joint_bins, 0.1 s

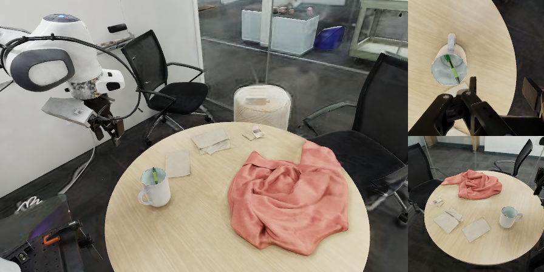R joints 11 -17 6 -150 10 135 -24, 395 137 310, -1 10 -99, -53 84 9, 59. Camera 342 -535 745, 39 70 -60, 83 -54 -9

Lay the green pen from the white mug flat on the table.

130 135 123 127 136 138 105 124
